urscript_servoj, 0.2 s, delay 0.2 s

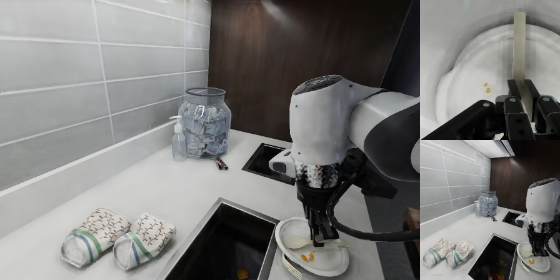R joints -2 9 16 -151 -10 146 -5, 351 86 28, -22 -12 -97, -46 89 0, 11. Camera 395 498 399, 47 -79 -40, -85 -53 5
servoj([-0.0296, 0.1621, 0.2738, -2.6302, -0.1685, 2.5547, -0.0886])
rq_move(224)

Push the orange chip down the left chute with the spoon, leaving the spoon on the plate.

servoj([-0.0309, 0.1621, 0.2747, -2.6302, -0.1685, 2.5491, -0.0885])
rq_move(125)
